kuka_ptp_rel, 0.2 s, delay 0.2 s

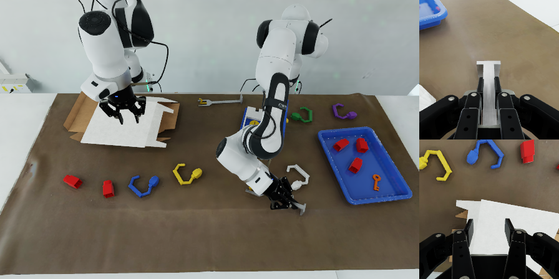R joints 1 -8 11 -116 1 108 8, 503 -288 233, 1 -1 -100, 9 -100 1, 49. L joints -42 45 15 -82 54 113 -121, 730 278 36, 37 77 -52, 90 -43 1, 15. Camera 1041 -46 876, -58 3 -82, 2 100 2

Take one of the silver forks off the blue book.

R: PTP_REL {A1 -0.04, A2 0.01, A3 0.00, A4 -0.08, A5 0.00, A6 0.08, A7 -0.05}
R: GRIP(48.3)
L: PTP_REL {A1 -0.01, A2 0.26, A3 0.07, A4 0.43, A5 0.13, A6 -0.07, A7 0.03}
L: GRIP(3.7)
